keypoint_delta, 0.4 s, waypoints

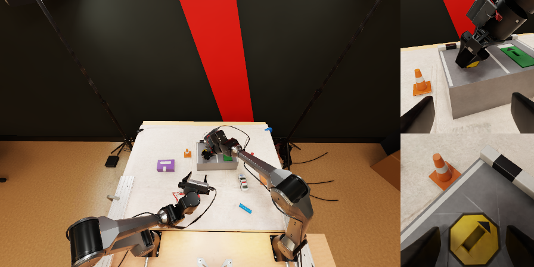R 16 769 498, -45 80 40, 69 2 72, 59. L -30 726 329, 25 24 94, 97 -1 -25, 68. Camera 876, -2 77 63, 100 3 0

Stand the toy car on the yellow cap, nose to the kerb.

R516477479500503501521503506 L500500500505500499496500501
